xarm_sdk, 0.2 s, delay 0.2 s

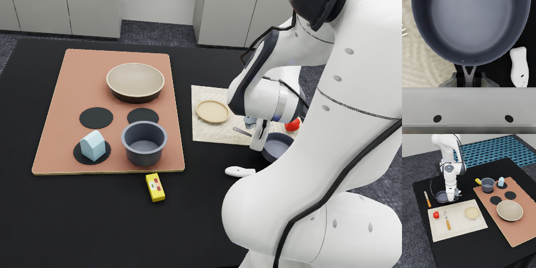R 440 -122 73, 0 0 -100, -91 41 0, 15. Camera -202 251 727, 69 -21 -69, -15 -98 15
arm.set_servo_cartesian([440.4, -121.6, 72.7, 180.0, 0.3, -114.5])
arm.set_gripper_position(158)

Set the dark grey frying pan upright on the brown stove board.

arm.set_servo_cartesian([493.3, -76.8, 77.9, 179.6, 0.0, -126.5])
arm.set_gripper_position(0)
